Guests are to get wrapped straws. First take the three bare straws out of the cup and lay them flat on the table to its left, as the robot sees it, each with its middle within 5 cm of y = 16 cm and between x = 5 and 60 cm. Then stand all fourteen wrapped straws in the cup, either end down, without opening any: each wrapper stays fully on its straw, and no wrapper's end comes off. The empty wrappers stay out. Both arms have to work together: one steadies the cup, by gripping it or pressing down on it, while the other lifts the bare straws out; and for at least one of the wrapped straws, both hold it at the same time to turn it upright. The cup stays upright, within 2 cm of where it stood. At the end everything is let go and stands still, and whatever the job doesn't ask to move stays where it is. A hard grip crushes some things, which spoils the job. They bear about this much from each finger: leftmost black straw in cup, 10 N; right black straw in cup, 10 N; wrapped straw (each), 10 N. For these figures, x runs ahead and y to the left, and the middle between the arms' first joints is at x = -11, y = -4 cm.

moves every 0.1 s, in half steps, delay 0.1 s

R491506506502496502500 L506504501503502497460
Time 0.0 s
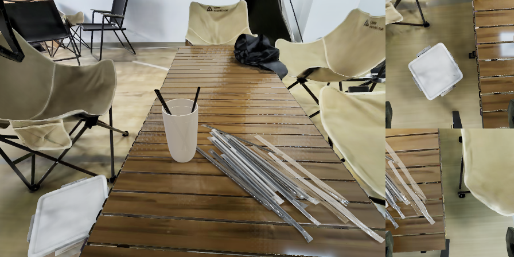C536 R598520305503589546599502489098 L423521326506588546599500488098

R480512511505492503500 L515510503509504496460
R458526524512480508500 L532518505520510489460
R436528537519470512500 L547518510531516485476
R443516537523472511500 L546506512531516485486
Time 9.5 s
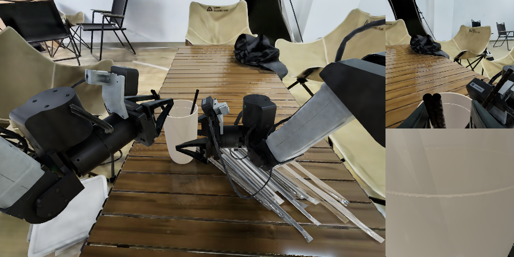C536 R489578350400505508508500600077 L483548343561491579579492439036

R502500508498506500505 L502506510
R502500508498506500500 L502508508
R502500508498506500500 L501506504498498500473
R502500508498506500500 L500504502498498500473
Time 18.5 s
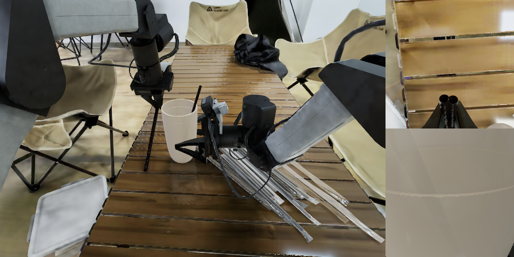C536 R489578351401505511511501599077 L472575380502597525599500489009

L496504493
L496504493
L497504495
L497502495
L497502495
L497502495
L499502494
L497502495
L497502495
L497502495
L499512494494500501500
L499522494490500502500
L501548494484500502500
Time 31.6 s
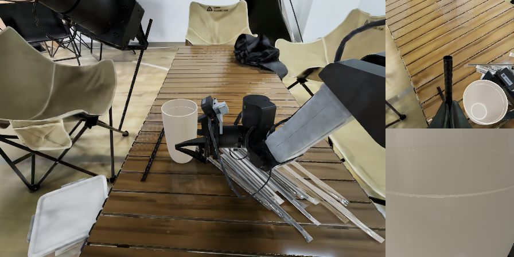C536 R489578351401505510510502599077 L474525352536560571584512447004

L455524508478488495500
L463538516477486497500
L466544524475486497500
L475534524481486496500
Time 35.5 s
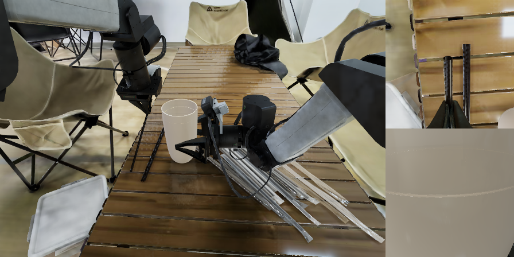C536 R489578351401505510510502599077 L465575374502597525599501488004

R500500500500500500521 L499520504490500500500
R500498500502500500514 L500546508480500502500
R500496500 L499568506470500503500
R510488498 L499582506464500502500
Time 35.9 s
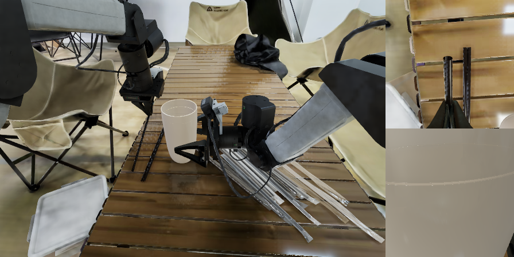C536 R489579351401506511511503599097 L466578376501598521599502487004

R522480497 L498588498460502503500
R543464492 L491572488466500502500
R566442494507500505500 L487556480476500501500
R559434497511498506500 L487532476484500500500
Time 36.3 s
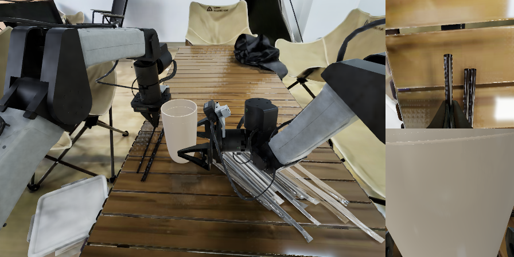C536 R492581350401508512512507599097 L468592379498600507599503488004

R558424485513496505500 L492516483489502498500
R554426467511494504500 L493516487493502497500
R547436461509492502500 L493516487493502497500
R533436446508494500460 L492516490493502497500
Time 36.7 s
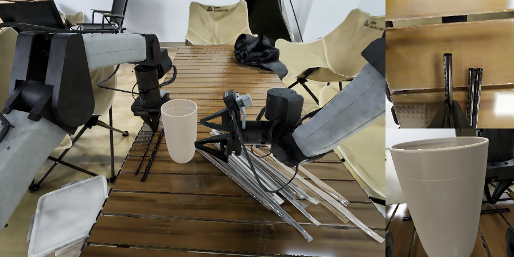C536 R502573349401507514515506599097 L467595378498600503599503488004

R524444433508496498460 L495502497
R519452420503496497460 L496500499
R511452420505500495467 L496500499
R505454421505504493477 L496500499
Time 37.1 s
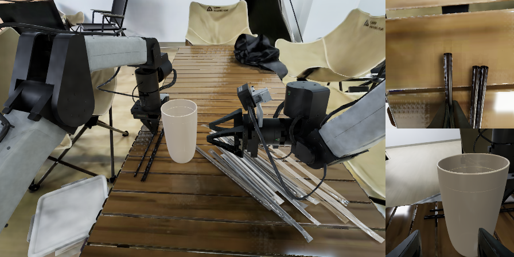C536 R507567339401509514515507599042 L467596377497600502599503488004

R497456415502506489492 L496500501
R493466440503502493500 L496500499
R500472463497510484500 L496500499497502497510
R510480479490520475500 L496500499497502497510
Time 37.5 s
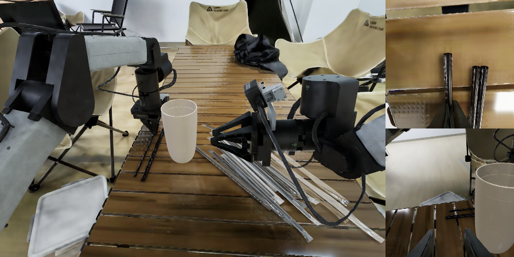C536 R508560327402513516517507598026 L467596377497600502599503488006

R518488500483528469500 L496500499499502496506
R521492522482530465500 L496500499
R525508546477532462500 L495490497501502496500
R525510556475532462500 L495480497505502495500
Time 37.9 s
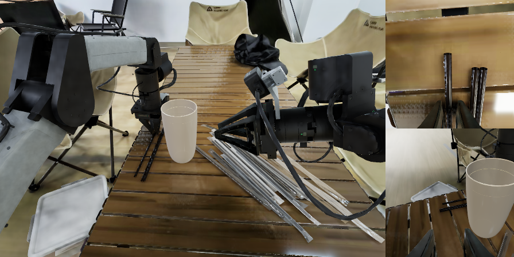C536 R510557328408528528532511594026 L467596377497600502599503488014

R526502554477532462500 L495450495517502494500
R528498551477532462500 L495416495529504492500
R527498549480530464500 L497396478538512485531
R527502547478530464500 L503382479547520479531
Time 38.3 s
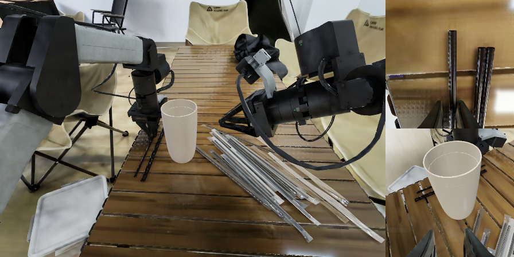C536 R514556338421548538550514586026 L465594372498600504599503487021

R519512531481522471500 L507402492543520482516
R519520531479522472500 L510414490542524478500
R520518533477524470500 L511432477540530477500
R511508530483520477500 L507452468529526481500
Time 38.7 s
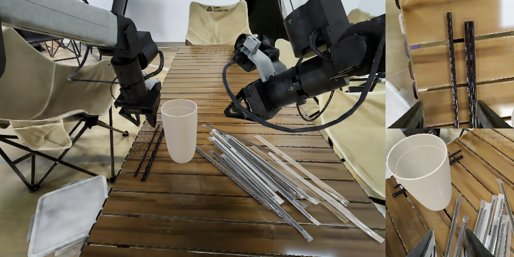C536 R519556344437565543564512576026 L463582365506598521598499478044

R512500536485522477500 L512434469534530480500
R516504535480524474500 L516422472542534476500
R513504532483520479500 L512436471533528480500
R516504533483522477500 L513428466534530480500
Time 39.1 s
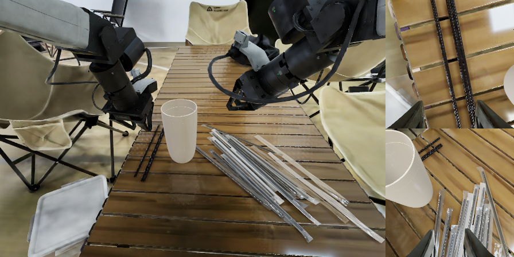C536 R520555350449574544572509569026 L463577357514595529595495468044

R521508530480524474500 L515426466538534477500
R513506530483520479500 L510444463531530481500
R515508531483522477500 L509434457533532480500
R519512529478526474500 L509428459538532477500
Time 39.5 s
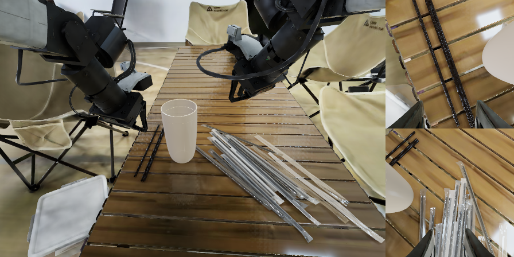C536 R523555356463582544580504560026 L464570350525589537589493456044

R512510526483522479500 L506442462531528481500
R512542518479518478500 L507438457533530480500
R513574505471516478500 L509434459536532480500
R508576510473512481500 L509446457531530481500
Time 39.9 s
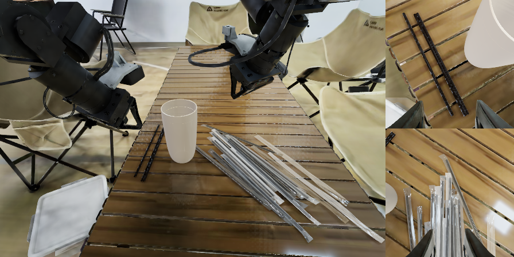C536 R525556361476589540586500552026 L464563343536582544583492445044

R504588501474508485500 L509442457531530483500
R500588492477504487500 L512442461533530482500
R495582495482502492500 L508448455531530483500
R490562500489500494500 L507456466525524484500
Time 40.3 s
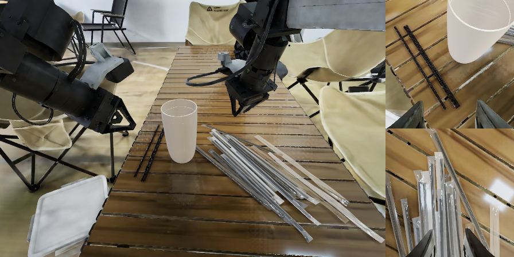C536 R527570362486595528588499548026 L464557335547575548576494435044

R487554499489500496500 L509454467525524484500
R487546499491500498500 L509458467524524487500
R485544499491500498500 L508462461524524487500
R485542499494500499500 L507460466524522487500
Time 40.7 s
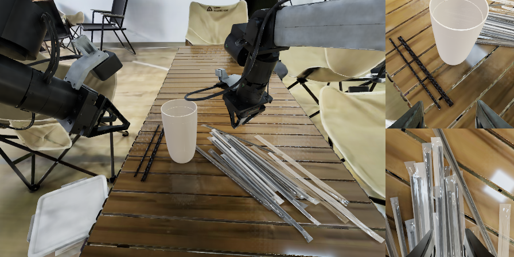C536 R527578361489597522588499548026 L464552330554568550570496429044

R486534501496500499500 L508470470518520490500
R486528501496500501500 L508476474516518490500
R486526501 L507480476514516491500
R486528501496498501500 L505482474512514491500
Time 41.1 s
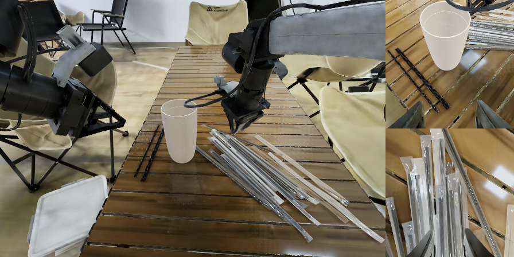C536 R527582360490598519588500548026 L464549327560563550566498425044

R486526503 L505480478513514493500
R486522503 L507488484509512494500
R486516503 L506498489505510495500
R486510503 L504500491505508495500
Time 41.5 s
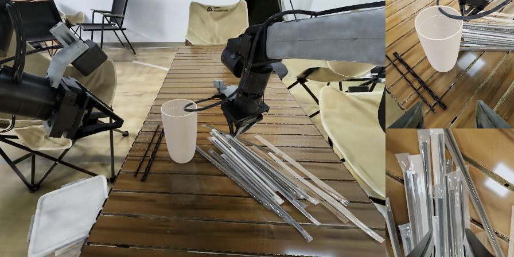C536 R527584360491598517588500548026 L464547325562560550563499423044

R486510503 L502500491505508497500
R486510503 L503498493505508497500
R486510503 L503496493505508497500
R484510503 L505496493505506495500
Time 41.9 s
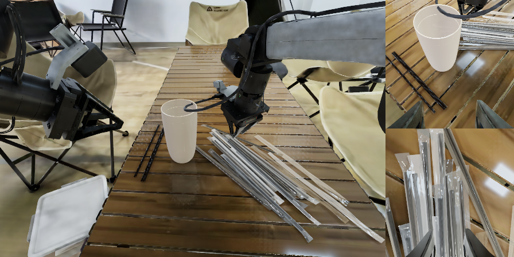C536 R527585360491598517588500548026 L464548325562561549563498422044

R484510503 L505496493505506495500
R484510503 L505494493505506495500
R486510503 L505494495505506495500
R487510505 L505494495505506495500
R487510505 L505494495505506495500
R486510503 L505494495507506494500
R486510503 L505494493507506494500
R487510505 L503494495507506496500
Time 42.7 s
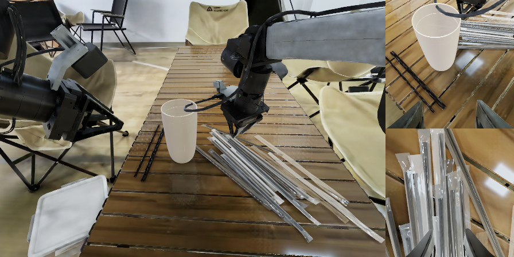C536 R527585360491598517588500548026 L464548325563561548562498422044

R487510505 L503490497507504496500
R487510505 L502488500509504496500
R487510505 L502488500509504496500
R486514501497500503485 L502488500507504496500
R485516497495500505485 L502488500507504496500
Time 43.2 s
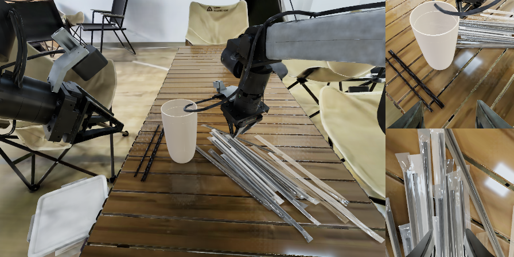C536 R527585360491598517588500548023 L464549324563561548562497422044

R488526490491502506492 L502488500509504496500
R490536482485502507500 L502488500509504496500
R491548479483502506500 L504488499507504496500
R493560479482502502500 L504488499508504498500
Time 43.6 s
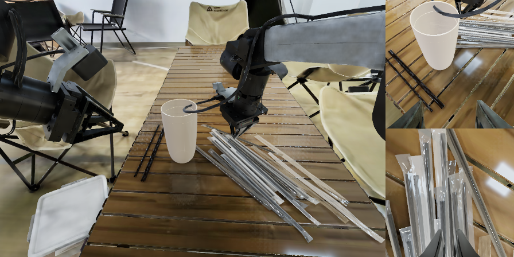C536 R527587360490598515588501548012 L464549324563561548562497422044

R498558480484502502500 L504488499510504498500
R498552482486502501500 L504488499509504496500
R497540484488500501500 L502488500507504496500
R495532489490500502500 L504488499508504498500
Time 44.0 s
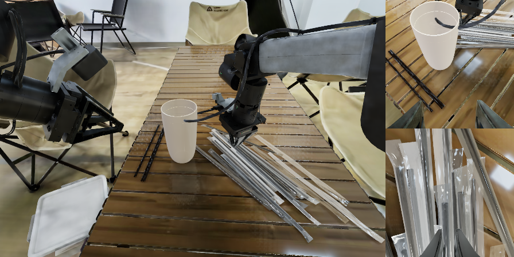C536 R527593358491599510588503547012 L464549324563561548562497422044

R496526491492500502500 L504488499510504498500
R496518493495500503500 L504488499509504496500
R494518491495500503494 L502488500507504496500
R494518491495500503494 L504488499508504498500
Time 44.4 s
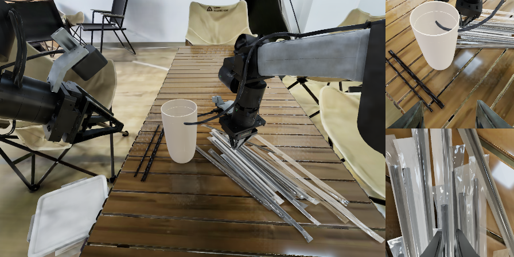C536 R527594358492599509588503547010 L464549324563561548562497422044

R494518491493500504500 L504488499510504498500
R496518491493500504500 L502488500510504498500
R494518491493500504500 L502488500508504498500
R494518491493500504500 L504488499508504498500
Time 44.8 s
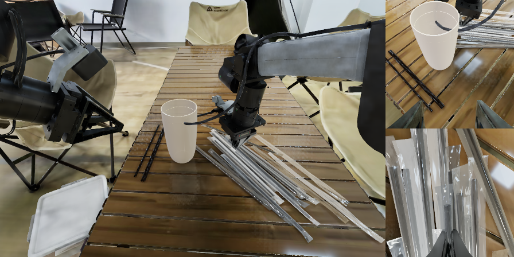C536 R527594358492599509588503547005 L464549324563561548562497422044

R493518489493500504500 L504488499507504496500
R493518489493500504500 L502488500507504496500
R494506493495500505500 L504488499507504496500
R492494493497500507500 L504488499507504496500
R490460500506500509500 L504488499507504496500
R487426507513500511500 L502488500508504498500
R486382509520500516500 L502488500508504498500
R483344514529500518500 L502488500508504498500
R474320512534498523500 L502488500507504496500
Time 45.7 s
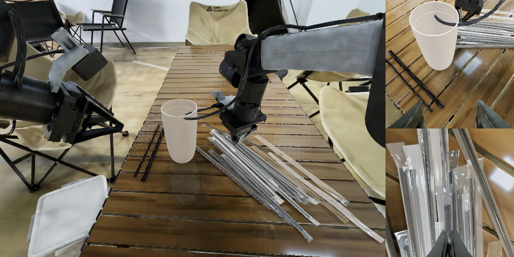C536 R526588359490599513588503548005 L464549324563561548562497422044

R465316508536498525500 L502488500507504496500
R451324501535496527500 L502488500507502496500
R438328497535494529500 L502490500508502498500
R431328495538492533500 L502490500508502498500
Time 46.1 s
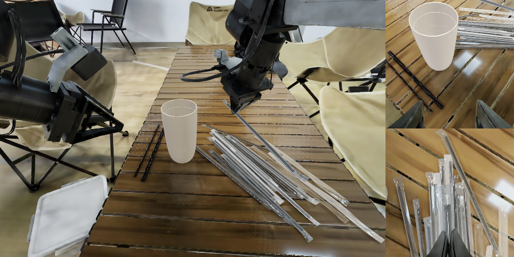C536 R523564360481594530587502549005 L464548324564561548562497421044

R433324492540492534500 L502490500508502498500
R452364498533496528500 L502490500508502498500
R454364504538496531500 L502490500508502498500
R453364508544496533500 L502492500506502499500
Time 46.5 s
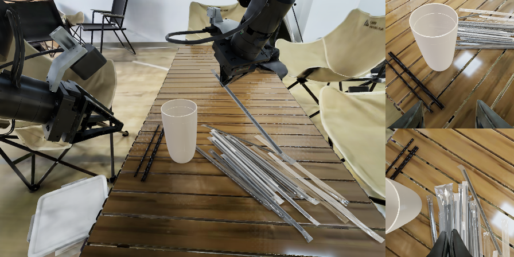C536 R515545359470586542585504552004 L464548324564560548562498421044

R450360505551496538500 L502496500
R449354503556496541500
R448350507561496542500
R450348515563498543500
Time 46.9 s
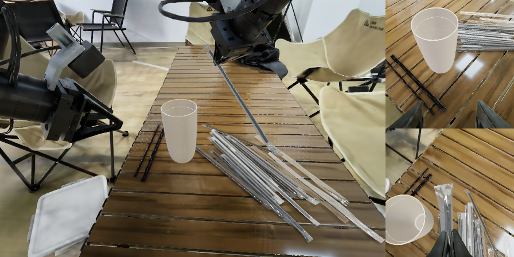C536 R511532358460573556584504554004 L464547324564559549561499421044

R450350515563498543500
R454350512565498543500
R455346510565498543500
R461340509567498543500
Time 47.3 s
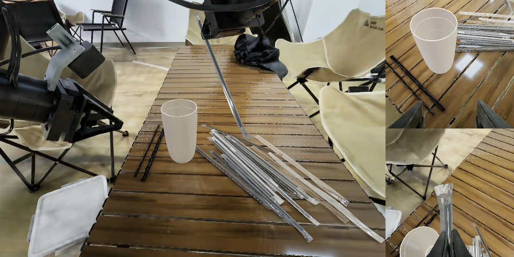C536 R504519358450552569582504557004 L464547324565559549561499421044

R464334506567500543500
R467332501567500544500
R469330497567500544500
R472328492567500544500
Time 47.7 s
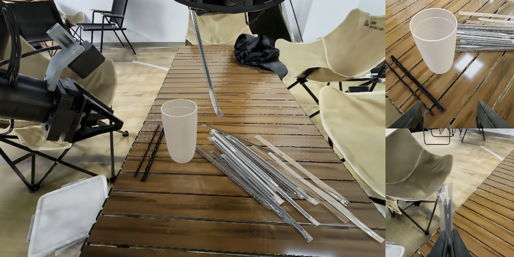C536 R498506360443526578581502559004 L464547324565558549561499421044

R479336488562500541500
R485350487557500536500
R481418488536500523500
R475474491516498509500
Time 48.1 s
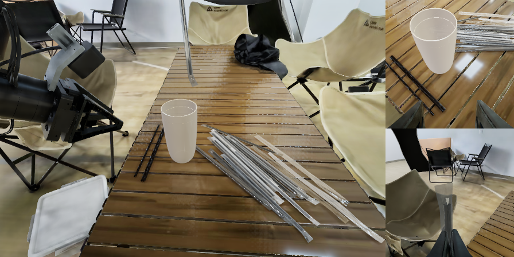C536 R493489359440499580580501560004 L464547324565558549561499421044

R472516494502496500500
R477524499
R480534502497498497500
R480538502495498495500
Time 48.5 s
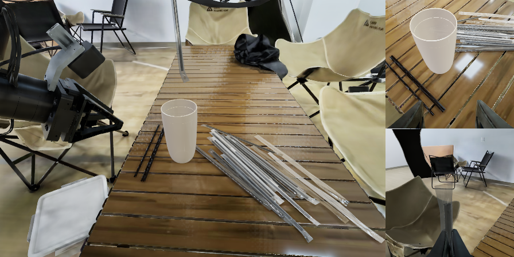C536 R490489358439496579579500561004 L464547324565558549561499421044

R480538500495498495500
R480536500495498495500
R482532500497498495500
R486528501497498495500
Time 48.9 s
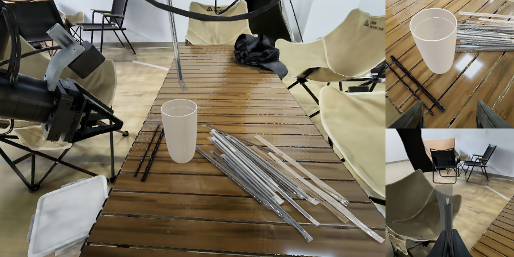C536 R488494358438501579579500562004 L464547324565558549561499421044

R486524501
R486524501497498497500
R485526499
R485522499497498497500
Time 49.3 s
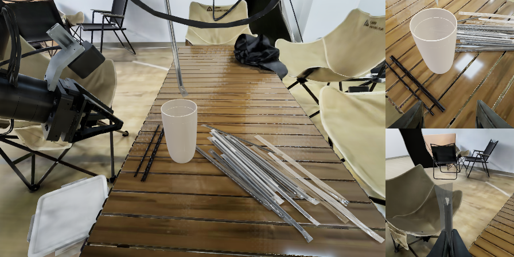C536 R487496358438504578578500562004 L464547324565558549561499421044

R490516500
R492506502
R492500502
R494496501
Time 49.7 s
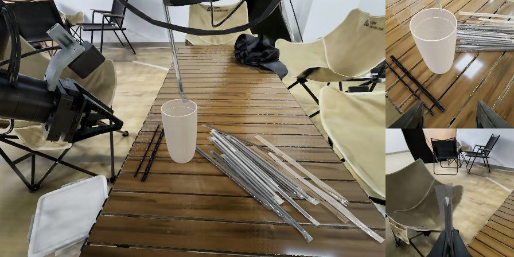C536 R486499358438507578578500562004 L464547324565558549561499421044

R494494501
R494494501
R494492499
R494492499
R494494499
R494492501
R494492501
R494492499
R494492499
R496506499
R495518497
R499546494505500503500
R502558489507500505500
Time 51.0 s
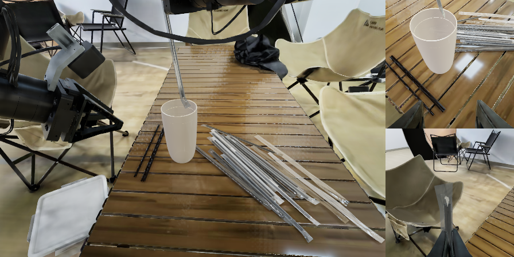C536 R486504358438510578578500562004 L464547324565558549561499421044

R504538489512500508500
R505520487517500511500
R505502485522500516500
R505500485522500516500
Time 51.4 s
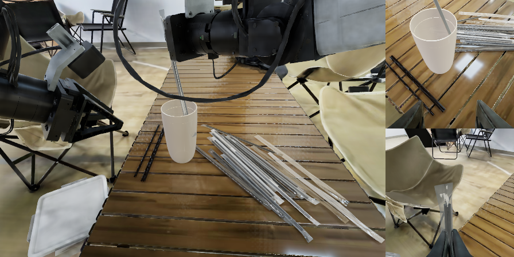C536 R487522357439516577578500562004 L464547324565558549561499421044

R505510485520498514500
R503510487520498516500
R502500491520498514500
R499510494517498513500
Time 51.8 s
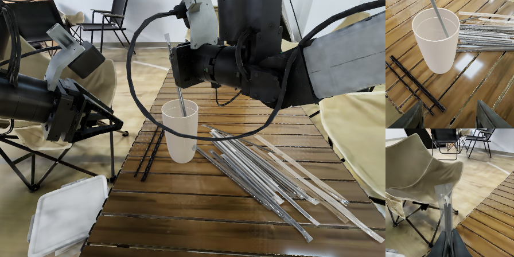C536 R489532355438514578578500562004 L464547324565558549561499421044

R495520497517498511500
R496534499514498509500
R494542501512498508500
R492532502512498508500
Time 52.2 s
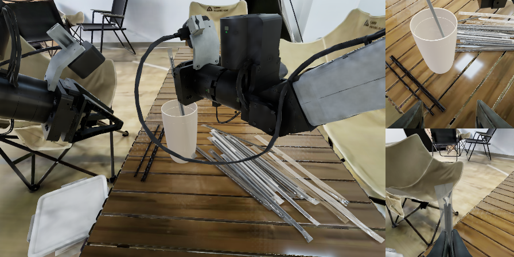C536 R489539355438511578578500562004 L464547324565558549561499421044

R494524501512498510500
R494512499512498510500
R496504499512498508500
R496492499512498508500
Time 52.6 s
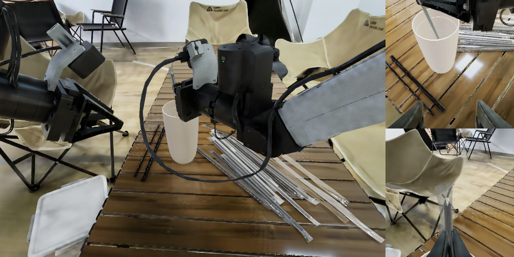C536 R489547355438510578578500562004 L464547324565558549561499421044

R497488497510498506500
R497490497510498506511
R497490497507498505511
R497490497507498505507
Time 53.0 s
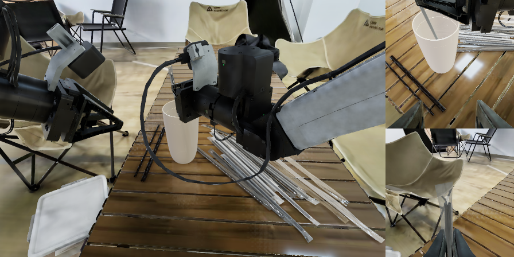C536 R489547355438509578578500562011 L464547324565558549561499421044

R497490497507498505500
R497490497507498505500
R497490497507498505500
R497490497507498505500
R497490497507498505500
